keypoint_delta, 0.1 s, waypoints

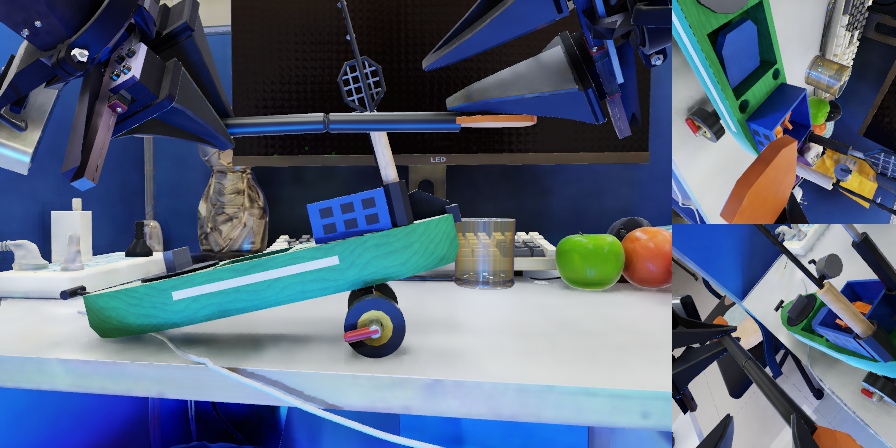R 69 -71 297, -83 35 43, 55 63 55, 28. L -74 -46 322, 50 48 72, 0 -83 56, 11. Camera 111, 0 4 100, 100 0 0

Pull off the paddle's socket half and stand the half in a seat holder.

R489502479523483556527509525 L498503501496511495496493506
